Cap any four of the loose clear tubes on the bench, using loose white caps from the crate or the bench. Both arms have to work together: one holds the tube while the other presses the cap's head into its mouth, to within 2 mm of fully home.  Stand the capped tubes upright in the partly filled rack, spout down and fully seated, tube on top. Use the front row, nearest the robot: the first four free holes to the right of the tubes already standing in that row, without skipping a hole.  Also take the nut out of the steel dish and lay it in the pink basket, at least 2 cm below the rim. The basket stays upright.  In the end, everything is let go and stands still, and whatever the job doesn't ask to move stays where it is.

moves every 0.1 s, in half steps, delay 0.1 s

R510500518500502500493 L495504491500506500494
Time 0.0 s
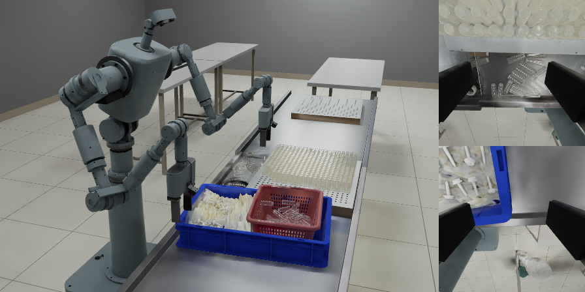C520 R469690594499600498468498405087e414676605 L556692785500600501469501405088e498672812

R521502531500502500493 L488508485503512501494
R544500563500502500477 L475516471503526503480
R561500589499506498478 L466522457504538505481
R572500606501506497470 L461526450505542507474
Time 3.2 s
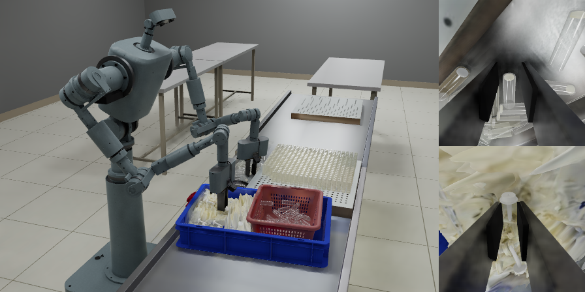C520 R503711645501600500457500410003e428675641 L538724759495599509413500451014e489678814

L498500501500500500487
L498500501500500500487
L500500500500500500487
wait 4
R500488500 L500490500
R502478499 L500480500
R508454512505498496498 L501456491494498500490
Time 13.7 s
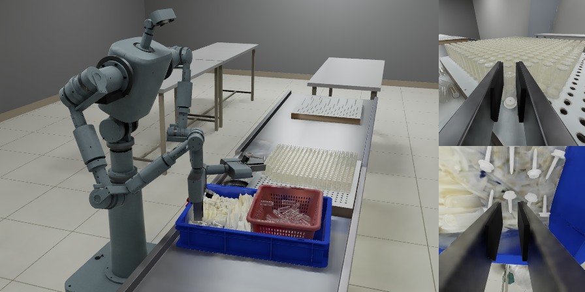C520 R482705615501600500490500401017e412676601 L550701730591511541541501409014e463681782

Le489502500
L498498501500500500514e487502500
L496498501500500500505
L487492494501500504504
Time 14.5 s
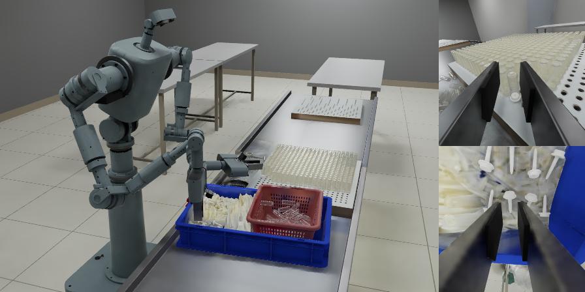C520 R482705615501600500490500401017e412676601 L545695727589519540536523410024e459682782

L469474502555522559500
L474494518556526563500
L478506527556530561500
L480514533553536560500
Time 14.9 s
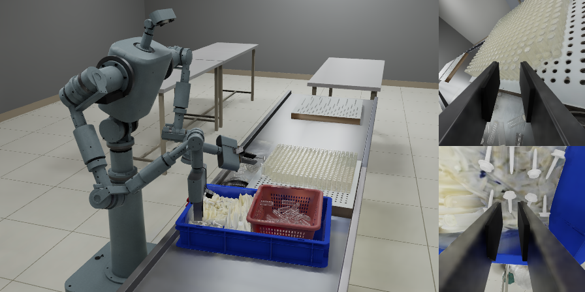C520 R482705615501600500490500401017e412676601 L539693730583542537497569427024e458682784

L480516533550540559500
L480514535550544557500
L482514534547548555500
L482512534542554553500e517504530
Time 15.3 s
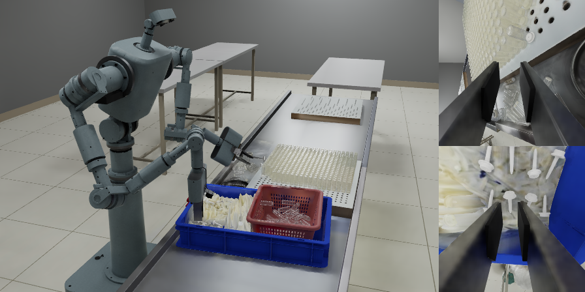C520 R482705615501600500490500401017e412676601 L534697738570564531445577468024e461684790

L482512534540558552500e521504529
L480514535537560551500
L482512532534564549500
L482516532530568549500
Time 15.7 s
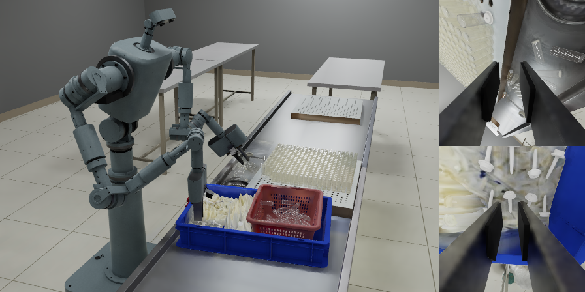C520 R482705615501600500490500401017e412676601 L529700744554581523416550522024e467684797

L483518531527570546500
L480524528524572543500e526498544
L477528525519576542500e520498544
L475534524511572538500
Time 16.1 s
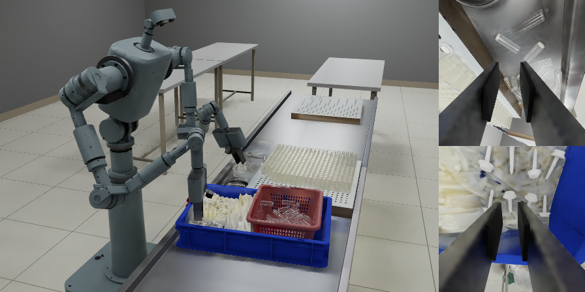C520 R482705615501600500490500401017e412676601 L524705750534593513434514574024e475683806

L476536523508570533500
L483540519506550523500
L494542513503528514500
L496534508502514506500
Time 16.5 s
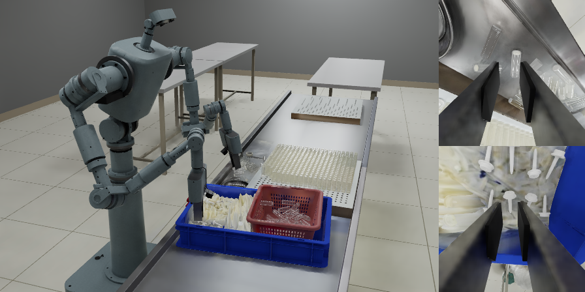C520 R482705615501600500490500401017e412676601 L520713752521598506465502594024e477683816

L499522504e480506505
L500510500e482506496
L497504499
hold
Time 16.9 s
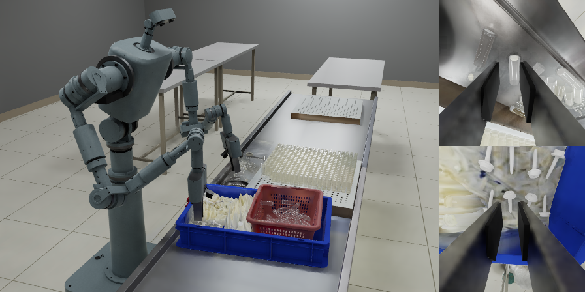C520 R482705615501600500490500401017e412676601 L520716753521598506466501594024e476683818

hold
R500504500 L499506503500500500505
R498508501 L497510503500500500505
R496514499 L497518503
R496520499501500502500 L498526505501498502500
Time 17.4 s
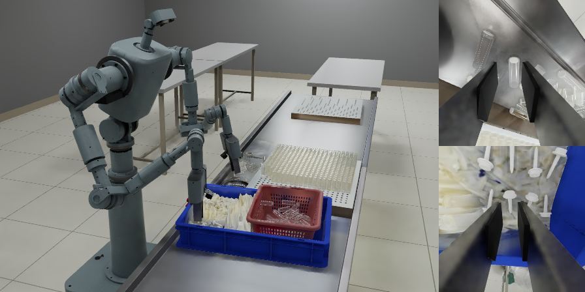C520 R481706615501600500490500401017e411677601 L520718753520598506467501594029e475684819

R496522501 L498528505
R498522501 L499526503e480506505
R498522501 L499518503e481506500
R500520500 L496512501
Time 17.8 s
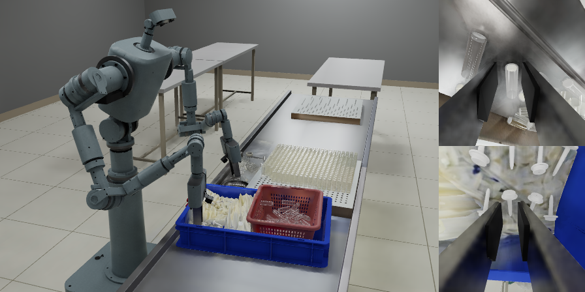C520 R481710615501600500490500401017e409678602 L520723754520598507466500594029e473684820

R500514500 L498506501500500500471
R498508501e495506510 L500502500500500500471
R497504499500500500482e498504511 L497500499498500501487
R500502500502500499482 L499498503500500500487
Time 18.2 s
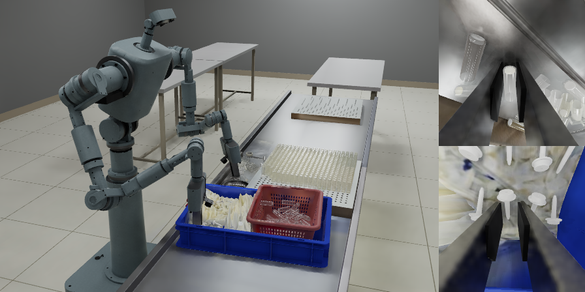C520 R480713615500600500490500401003e407678603 L520723754520598506466501594014e471684820

L499500503500500500487
hold
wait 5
R500488500 L499492498
R501478502 L499484498
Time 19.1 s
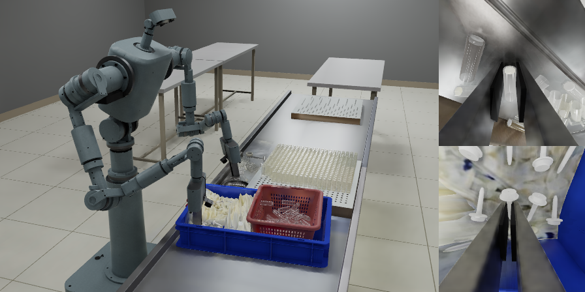C520 R480713615500600500490500400003e408678603 L519723755520598507466500594014e471684820

R510454518503500497498 L504466494498494501490
R518434532506502494498 L507450491494490500490
R536424559512502487498 L514436474482474502490
R548420583517500483498 L518430462472460506490
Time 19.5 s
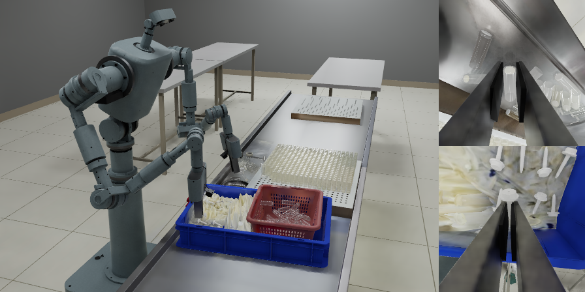C520 R484701622505600505489505401003e415677607 L520714753518598503456505590014e472684813

R554432600521500482498 L524426449467450509490
R557446607523500481498e540502583 L527424446465444515490
R557464618522500479498e520508593 L528422441466442516490
R557476624524502479498 L528422441466442518490
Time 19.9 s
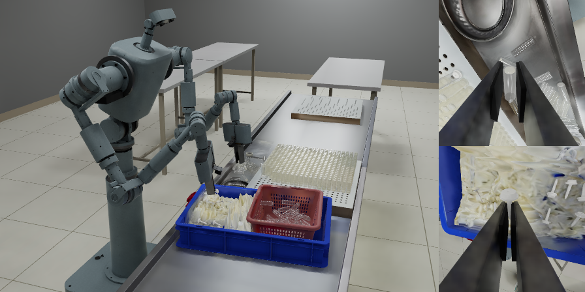C520 R496688644520596521491523403003e422677621 L526698742511598485424518562014e472682796

R553484626527502480498 L528428435468442522490e528470424
R555484625526500478498 L528436431469444526490e536468439
R553484626524500479498 L533442431471446527490
R553486626525500481498 L530446424470446530490
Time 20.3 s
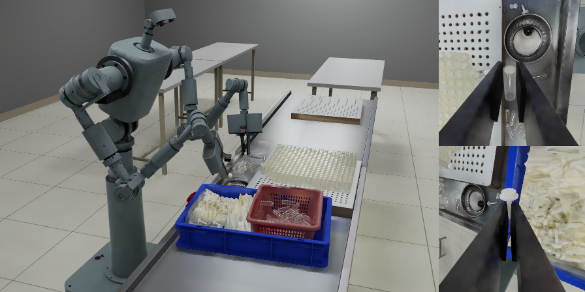C520 R509684670535586538496542409003e421679638 L532685729503594466403510520014e476676779

R553486626525500481498 L529448420472448533490e523464445
R552486624525500481498 L528450422473448537490e542474481
R550484618525500481498 L532450429475450538490
R549484614524500483498e483502529 L532450427476452540490
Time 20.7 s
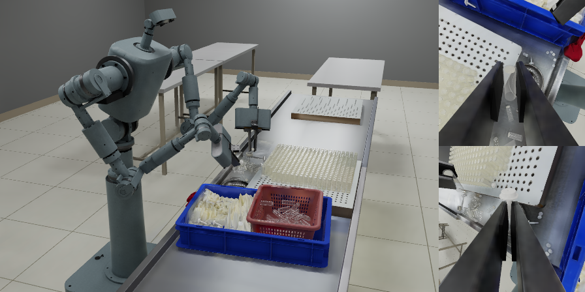C520 R522681696548571552503558419003e417679650 L538674712496585447404483480014e481669770

R543482578517500488498e504500499 L529450426479456542490e541476496
R540480541510500492498 L527454433481460543490e540480501
R529482511505500496498 L522468454487472530490
R516486498e523496469 L515478469491484518490
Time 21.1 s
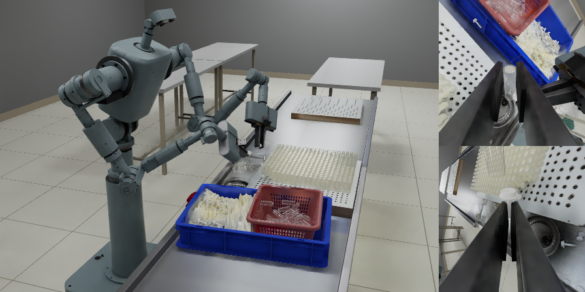C520 R529677708552562558507565424003e418679652 L543665699490574434422453459014e487665768

R509492495e516500467 L505488483495492510490e514498510
R504500494 L501496496e512504517
L501502504
hold
